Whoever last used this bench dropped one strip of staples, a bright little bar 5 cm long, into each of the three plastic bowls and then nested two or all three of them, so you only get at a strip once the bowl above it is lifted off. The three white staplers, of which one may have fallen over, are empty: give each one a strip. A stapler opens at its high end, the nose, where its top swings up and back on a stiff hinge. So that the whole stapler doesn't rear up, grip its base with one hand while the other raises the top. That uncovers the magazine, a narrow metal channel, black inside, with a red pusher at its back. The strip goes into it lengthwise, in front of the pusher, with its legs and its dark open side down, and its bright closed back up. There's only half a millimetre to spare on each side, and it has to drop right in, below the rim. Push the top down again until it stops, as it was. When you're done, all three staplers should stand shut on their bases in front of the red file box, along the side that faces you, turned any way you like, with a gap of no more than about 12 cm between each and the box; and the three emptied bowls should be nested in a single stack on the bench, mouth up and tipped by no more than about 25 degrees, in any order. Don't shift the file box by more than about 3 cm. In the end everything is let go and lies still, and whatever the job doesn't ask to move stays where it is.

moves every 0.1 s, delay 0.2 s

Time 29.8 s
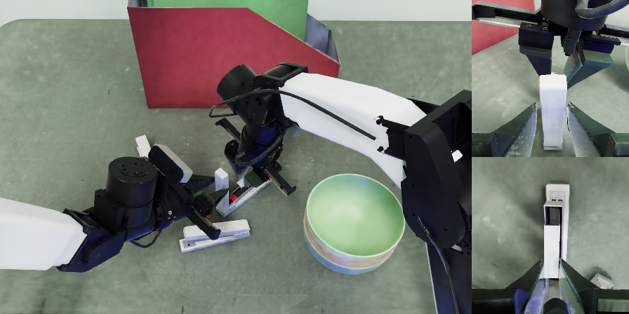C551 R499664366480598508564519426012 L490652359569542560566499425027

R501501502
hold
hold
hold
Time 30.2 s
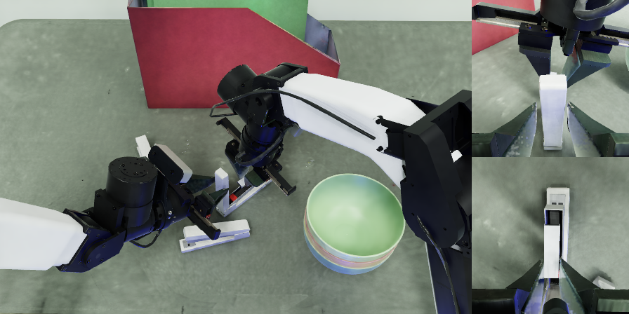C551 R500664366481598508564518425012 L490652359569542560566499425027

R499502500
R498505500501499500490
R499505499
R500505498
R500503498
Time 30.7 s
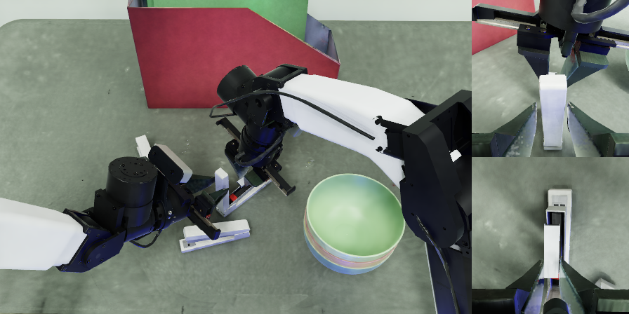C551 R499665367481598509564519425012 L490652359569542560566499425027

R501502498
R501502497
R502501497
R501500497
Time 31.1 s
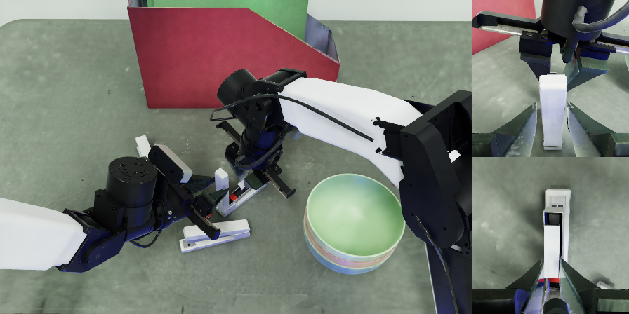C551 R500666366482598509564519425012 L490652359569542560566499425027

R501500498
R500501499
R500502499
R499503499
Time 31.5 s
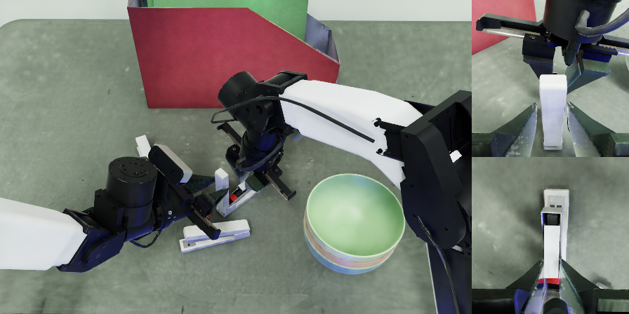C551 R500666366481598509564519426012 L490652359569542560566499425027

R499503500
R499502500
hold
hold
hold
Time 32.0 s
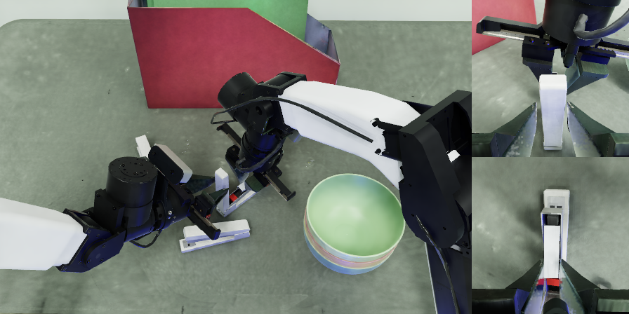C551 R500667366481598509564519425012 L490652359569542560566499425027

R499500499500499500514
R500500499500499500507
hold
R501501497
R501501498
R501501498
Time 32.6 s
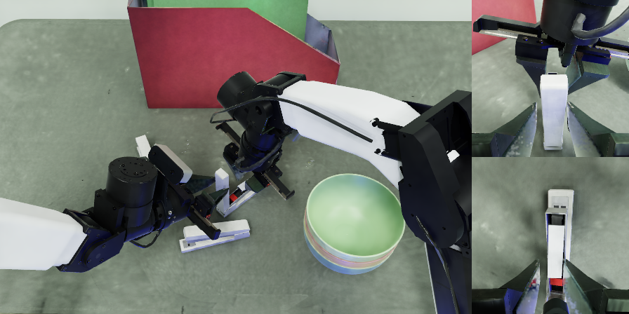C551 R499667367481598510564520426018 L490652359569542560566499425027

R501501498
R501491498
R501481498
R500483499
R498489502
R498496502
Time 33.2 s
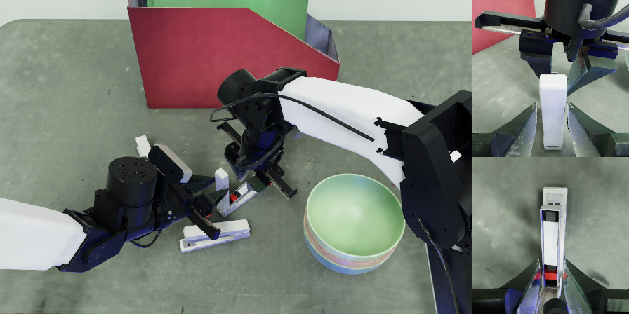C551 R500663365482598508565518426018 L490652359569542560566499425027

R498496503
R498496503
R498496503
R498497503
